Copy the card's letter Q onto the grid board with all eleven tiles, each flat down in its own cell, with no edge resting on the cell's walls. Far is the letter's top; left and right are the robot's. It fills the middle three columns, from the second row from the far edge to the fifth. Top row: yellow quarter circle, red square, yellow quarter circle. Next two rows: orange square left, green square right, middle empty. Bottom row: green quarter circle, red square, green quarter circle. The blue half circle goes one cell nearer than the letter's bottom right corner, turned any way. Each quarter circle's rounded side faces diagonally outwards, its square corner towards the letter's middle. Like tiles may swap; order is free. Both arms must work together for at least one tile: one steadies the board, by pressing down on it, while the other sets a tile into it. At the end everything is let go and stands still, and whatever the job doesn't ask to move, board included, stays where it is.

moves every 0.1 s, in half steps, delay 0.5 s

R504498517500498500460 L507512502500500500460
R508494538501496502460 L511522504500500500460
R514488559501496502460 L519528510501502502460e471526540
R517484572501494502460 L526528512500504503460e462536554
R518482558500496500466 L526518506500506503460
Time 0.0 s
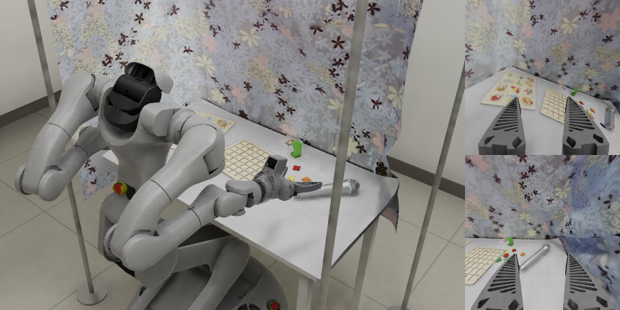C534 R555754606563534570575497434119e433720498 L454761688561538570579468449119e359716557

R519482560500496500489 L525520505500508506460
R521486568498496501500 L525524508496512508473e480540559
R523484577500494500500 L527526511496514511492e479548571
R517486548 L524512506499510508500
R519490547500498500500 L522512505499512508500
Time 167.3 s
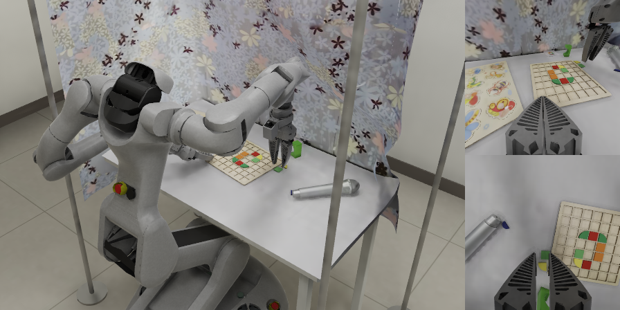C534 R544793678500600499424501565031e537682605 L480798697568561542552500415000e350739622

R504494505500540500500 L499504498
R501496502500540500500 L499504498
R506498500500542500500 L499504498
R504498502501542502500 L499504498
R503498500500540503500 L499504498
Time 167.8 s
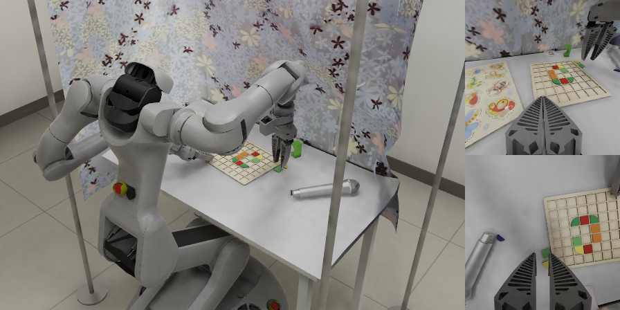C534 R544792678498600498451501587031e540677603 L480798697568561542552500415000e350739622

R501498502500540503500 L499504498
R501500502501542502500 L499504498
R501500502501542502500 L499504498
R501498504501542502500 L499504498
R502500506501542502500 L499504498
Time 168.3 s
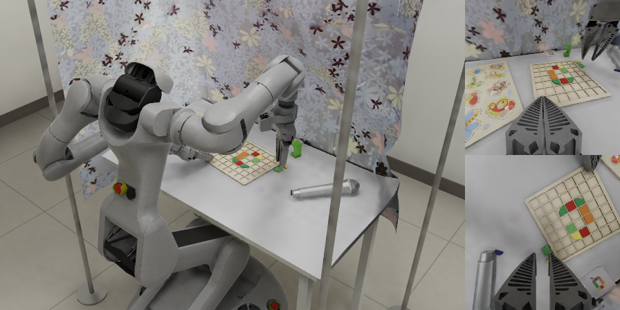C534 R545792678497600499484501599031e542673601 L480798697568561542552500415000e350739622

R504500505501540502500 L499504498
R503502503501540502500 L499504498
R503502503501542502500 L499504498
R503502503501542502500 L499504498
R503504503501540502500 L499504498
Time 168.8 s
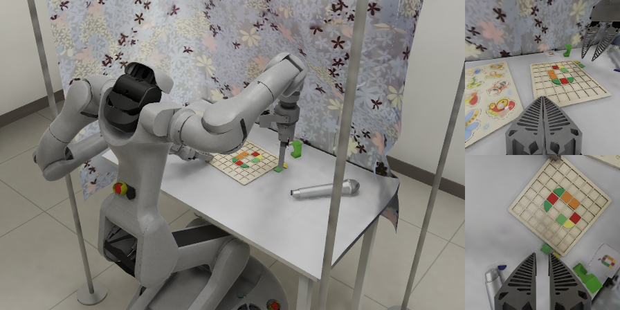C534 R545792678495600500524501597031e542671601 L480798697568561542552500415000e350739622

R501506502501532502500 L499504498
R502508499500526500500 L499504498
R499510498500518500500 L499504498
R497512500501512502500 L499504498
R497510500 L499504498
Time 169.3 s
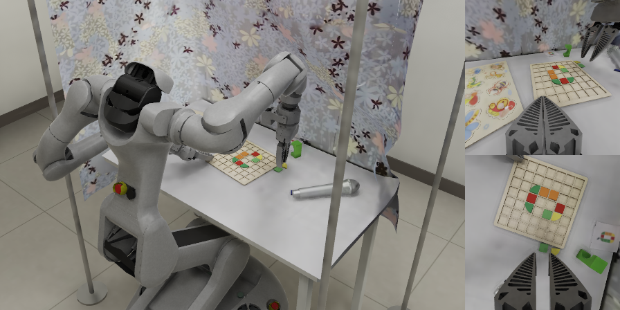C534 R545793679495600503555500583031e542671601 L480798697568561542552500415000e350739622

R497506500 L499504498
R496504501 L499504498
R496504501 L499504498
R497502503 L499504498
R497502503 L499504498
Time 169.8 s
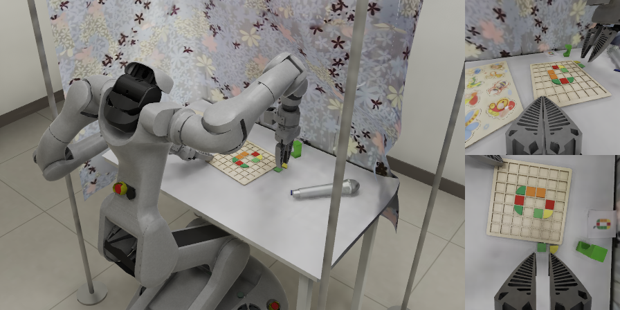C534 R546794678495600504564500576031e542672601 L480798697568561542552500415000e350739622

L499504498
L499504498
L499504498
L499504498
R494508505500500500495 L499504498
R488514510500502500495 L499504498
R485516510 L499504498
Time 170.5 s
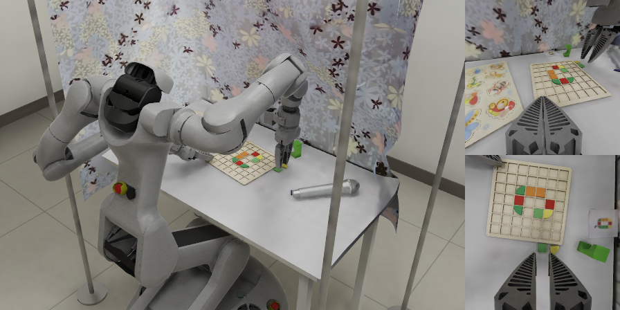C534 R546795678495600504565500576031e542673601 L480798697568561542552500415000e350739622

R491510505 L499504498
R496510501 L499504498
R497510503 L499504498
R497512503 L499504498
R497512503 L499504498
R496512501 L499504498
R498510501 L499504498
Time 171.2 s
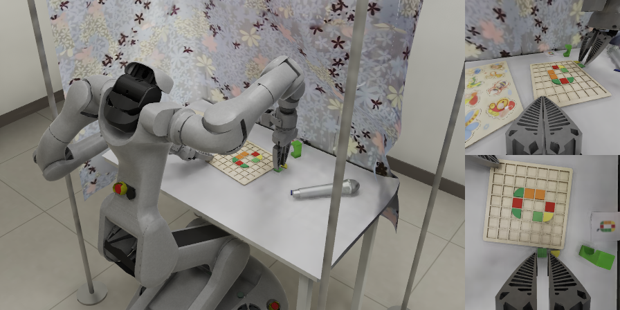C534 R543797680495600504566500576027e541675603 L480798697568561542552500415000e350739622

R498508501 L499504498
L499504498
L499504498
L499504498
L499504498
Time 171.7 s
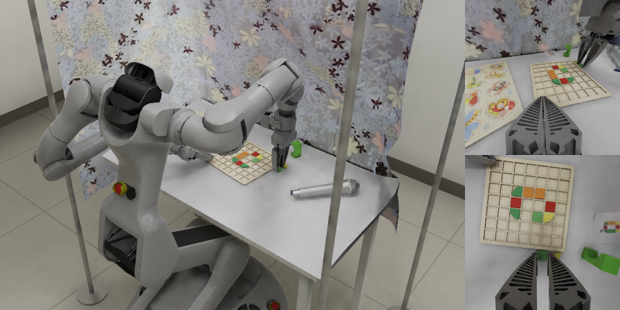C534 R543800681495600504566500575027e540677603 L480798697568561542552500415000e350739622

L499504498
L499504498
L499504498
L499504498
L497504497
L499504498
R502500499500500500493 L499504498
R502500499500500500493 L499504498
L499504498
L499504498
L499504498
L499504498
L499504498
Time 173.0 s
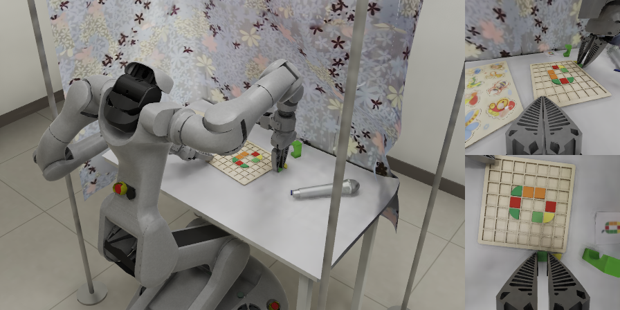C534 R543801681495600504566500575022e540678603 L480798697568561542552500415000e350739622

L499504498
L499504498
L499504498
L499504498
L499504498
L499504498
L497504497
R496490501500500500495 L499504498
R493480504500500500495 L499504498
R475470511500502500495 L499504498
R458468515500504500508 L499504498
R439478520500506500500 L499504498
R433488523500510500500 L499504498
R443494517500508500500 L499504498
R452500514499508498500 L499504498
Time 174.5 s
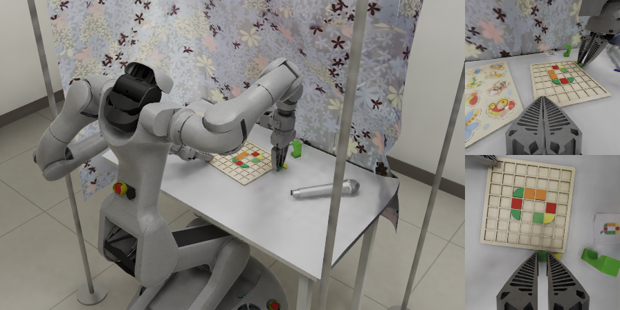C534 R539797682495600504566500575022e538676605 L480798697568561542552500415000e350739622

R454504513497508500500 L499504498
R455508512498508501500 L499504498
R464508507500508503500 L499504498
R471510503 L499504498
R477510504 L499504498
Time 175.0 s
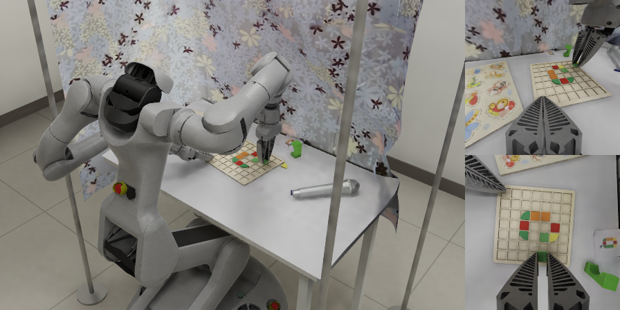C534 R527795686496600505570499572022e533675608 L480798697568561542552500415000e350739622

R479510502 L499504498
R481508503 L499504498
R483508501498504501500 L499504498
R484506500e493522504 L499504498
R486510499e496524501 L499504498
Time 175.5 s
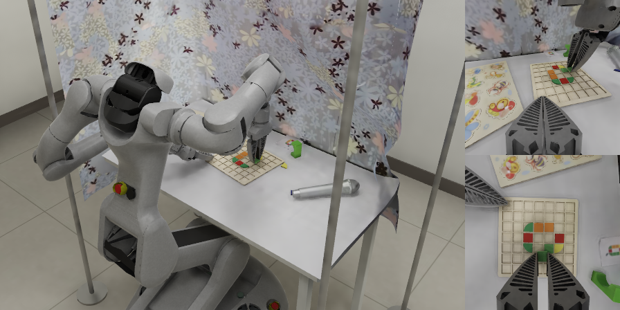C534 R520796689496600505572500569022e528678611 L480798697568561542552500415000e350739622

R498516494 L499504498
R498510494 L499504498
R497502497 L499504498
L499504498
L499504498
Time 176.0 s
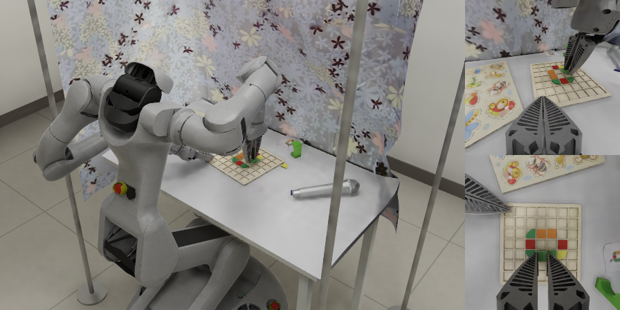C534 R517798690496600505573500568022e526680612 L480798697568561542552500415000e350739622

L499504498
L499504498
L499504498
L499504498
L499504498
L499504498
L499504498
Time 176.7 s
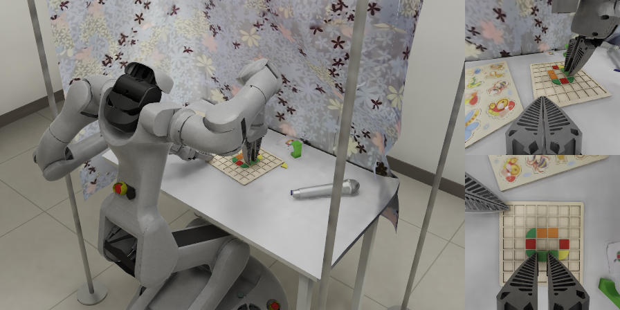C534 R516799690495600504574500568022e526682612 L480798697568561542552500415000e350739622

L499504498
R497502500 L499504498
L499504498
L499504498
L499504498
L499504498
L499504498
L499504498
L499504498
L499504498
L499504498
L499504498
L499504498
L499504498
L499504498
R498500501500500500514 L499504498
R498500501500500500505 L497504497
L499504498
L499504498
L499504498
L499504498
L499504498
L499504498
L499504498
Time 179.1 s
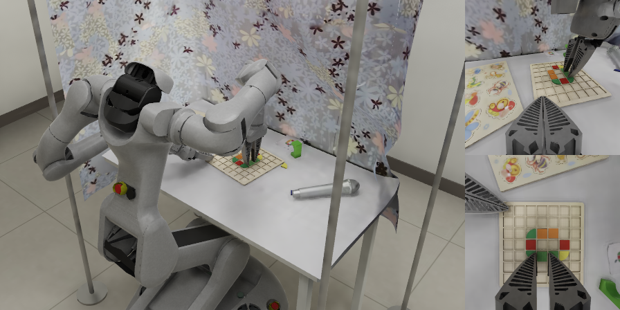C534 R516799690495600505574500568027e527682612 L480798697568561542552500415000e350739622

R507488499 L499504498
R513476497 L499504498
R534468497504508502500 L497504497
R549468495507518505500 L499504498
R563474494511528507500 L499504498
R564480493514534507500 L499504498
R568486490514536507500 L499504498
R565490490515536506500 L499504498
R562492489515536506500 L499504498
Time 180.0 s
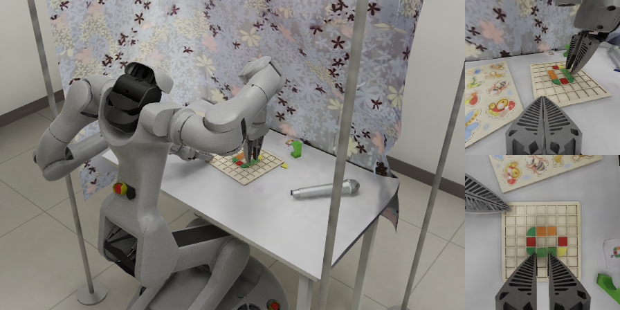C534 R520795689493600506577501564027e532679609 L480798697568561542552500415000e350739622

R559496486515536506500 L499504498
R556500489515534506500 L499504498
R546502492514530504500 L499504498
R536500496511522504500 L499504498
R527502495510516502500 L499504498
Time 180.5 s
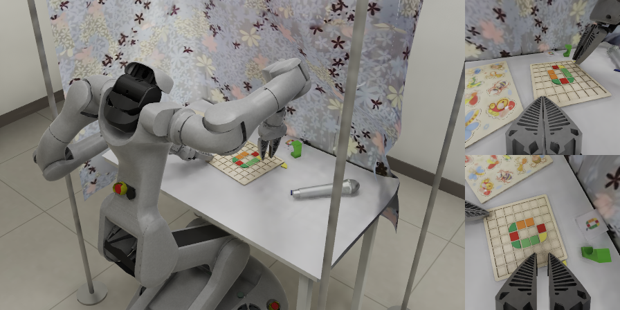C534 R534792687491597521593500538027e546677597 L480798697568561542552500415000e350739622

R524502498508514501500 L499504498
R518502500506512500500 L499504498
R515500503504508499500 L499504498
R510498502503506500500 L499504498
R508500501 L499504498
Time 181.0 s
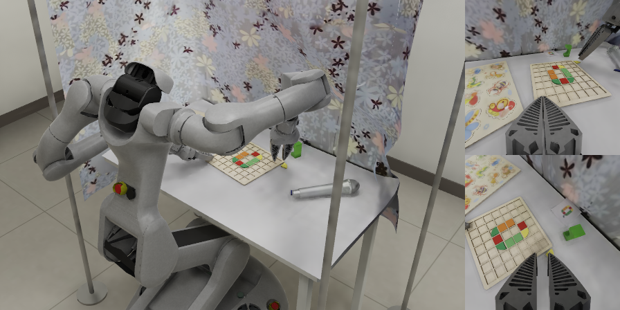C534 R545792685495594533599500515027e556679584 L480798697568561542552500415000e350739622

R513502502 L499504498
R515504503504502499500 L499504498
R515504503 L499504498
R512504498 L499504498
R508502501 L499504498
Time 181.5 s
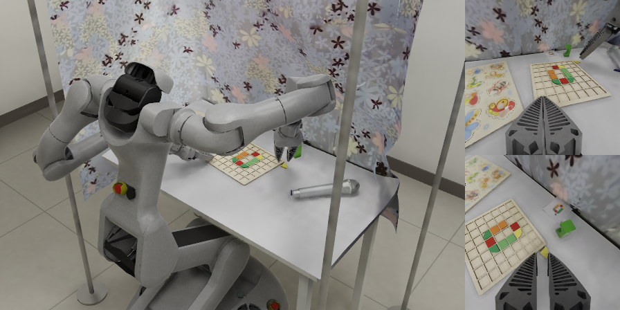C534 R547792684496594535600501509027e558680580 L480798697568561542552500415000e350739622

R506502500 L497504497
R506502500 L499504498
R507502502 L499504498
R506500500 L499504498
L499504498
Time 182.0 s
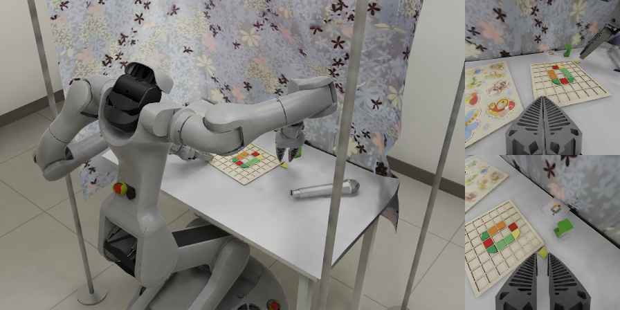C534 R549793684496593537600501508027e558681579 L480798697568561542552500415000e350739622

L499504498
L499504498
L499504498
R501506507500500500473 L499504498
R500510513500500500473 L499504498
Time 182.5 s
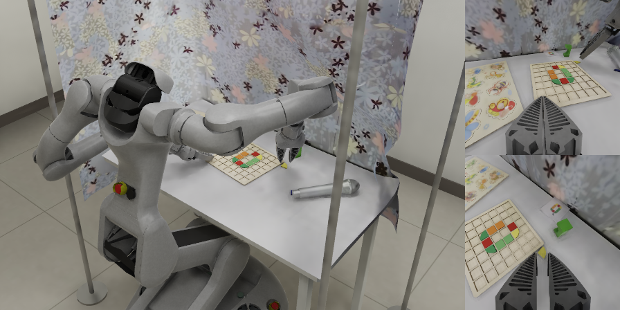C534 R549793684497593537600500508027e558681580 L480798697568561542552500415000e350739622

R496516514498500501491 L497504497
R493518511 L499504498
R494518508 L499504498
R494514508 L499504498
R494508505 L499504498
R495508504 L499504498
R497512503 L499504498
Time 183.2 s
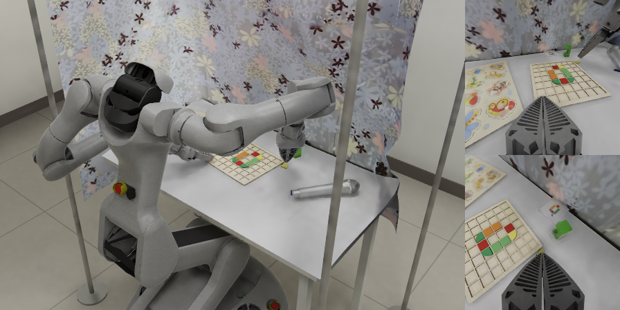C534 R550795687497593537600500508000e557682582 L480798697568561542552500415000e350739622

R497514503 L499504498
R496510501 L499504498
R496506501 L497504497
R497504500 L499504498
R497504500 L499504498
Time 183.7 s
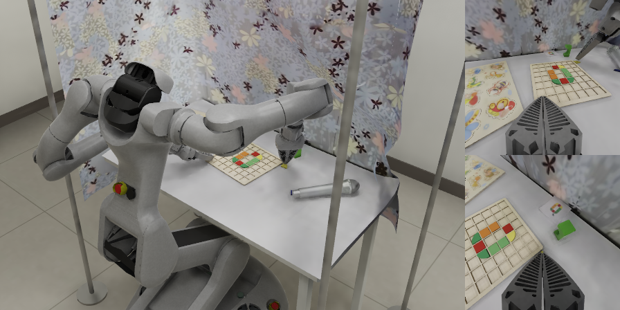C534 R550798688497593537600500508000e556684583 L480798697568561542552500415000e350739622

L499504498
L499504498
L499504498
L499504498
L499504498
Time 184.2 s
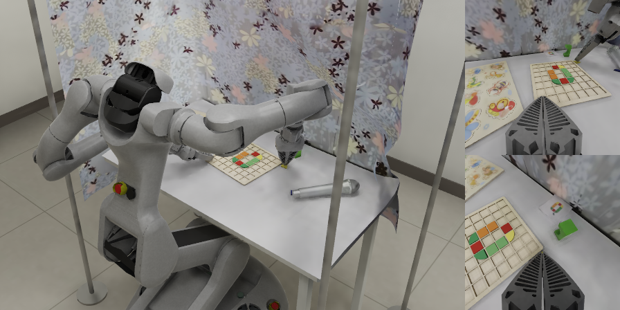C534 R549799688497593537600500508000e556685584 L480798697568561542552500415000e350739622

L499504498
L499504498
L497504497
L499504498
L499504498
L499504498
L499504498
L499504498
L499504498
L499504498
L499504498
L497504497
L497504497
L499504498
L499504498
L499504498
R500502500 L499504498
L499504498
L499504498
L499504498
L499504498
L499504498
L499504498
L499504498
L499504498
L499504498
L499504498
L499504498
R501502492 L499504498
R501502486 L499504498
R502502477 L499504498
R505502475 L499504498
R506502474 L499504498
R506502474 L499504498
R506496482 L499504498
R507490489 L499504498
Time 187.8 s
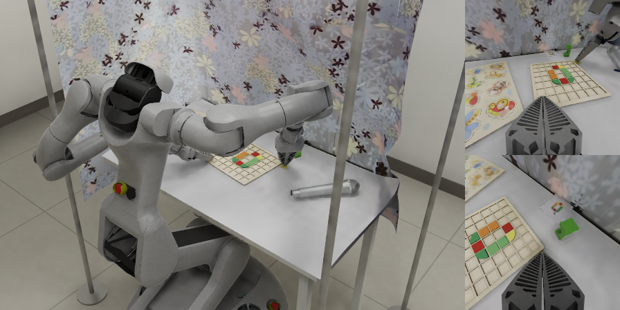C534 R549800687496593537600501508000e557685582 L480798697568561542552500415000e350739622

R506474482499500498533 L499504498
R506462476500502497533 L499504498
R504470483500502500524 L499504498
R505486493500500500505 L499504498
R502494499 L499504498
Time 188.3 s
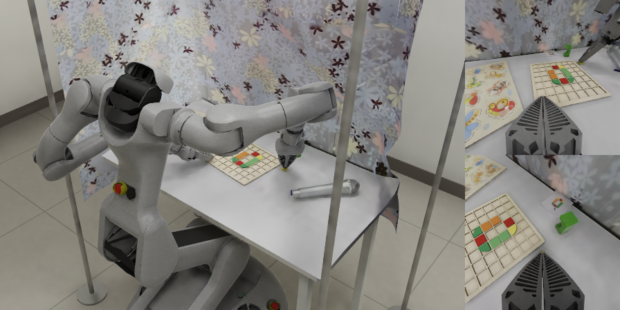C534 R549799683496593537600501508000e558684578 L480798697568561542552500415000e350739622

R502496499 L499504498
R502496499 L497504497
R503496500 L499504498
R503498500 L499504498
L499504498
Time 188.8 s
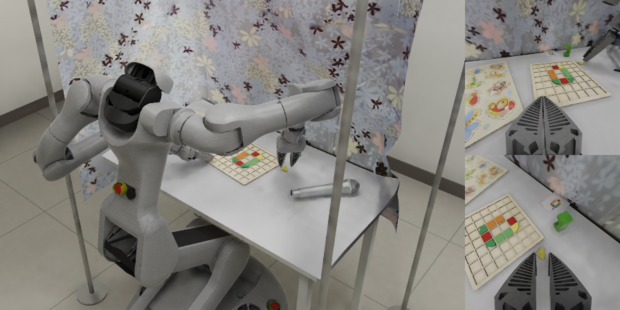C534 R550795680497593537600500508031e560681575 L480798697568561542552500415000e350739622

L499504498
L499504498
R500488500500502500500 L497504497
R499478498500504500500 L499504498
R493480498497514500500 L499504498
R492486499496522501500 L499504498
R489494499493528501500 L499504498
R492498499491534502500 L497504497
R490502498491536502500 L497504497
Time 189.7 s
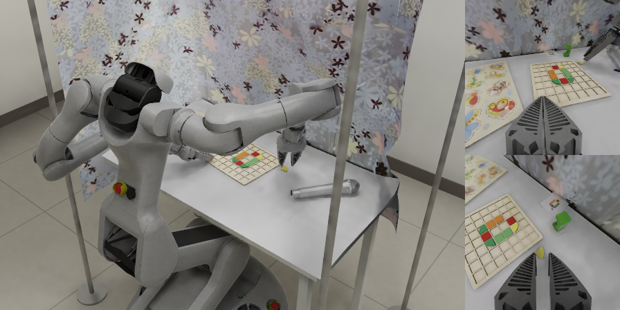C534 R550793679498593537600499507031e560680576 L480798697568561542552500415000e350739622

R490504501493536504500 L499504498
R490506503493536504500 L499504498
R493506504493536504500 L499504498
R490508503493536504500 L499504498
R491508502494536505500 L499504498
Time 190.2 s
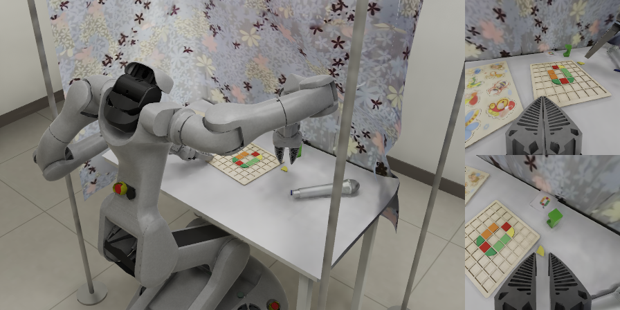C534 R549791678507595530598499481031e558679580 L480798697568561542552500415000e350739622

R490510501495530504500e487494522 L499504498
R493510501495524504500e488492520 L499504498
R497506505498516501500 L499504498
R500508506500510500500 L499504498
R497510500 L499504498
